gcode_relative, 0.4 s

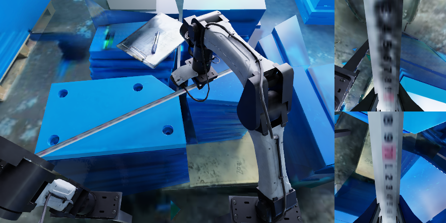R 390 -77 283, -1 -2 -100, 87 49 -2, 18. L 82 472 271, -1 -4 -100, 87 49 -3, 18. Camera -72 8 888, 50 3 -87, 4 -100 -2

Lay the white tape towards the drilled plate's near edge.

T1 G91 G1 X0.2 Y0.4 Z0.1 A0.0 B0.0 C0.0 S6.3
T2 G91 G1 X0.0 Y0.0 Z0.0 A0.1 B0.1 C-0.1 S10.8
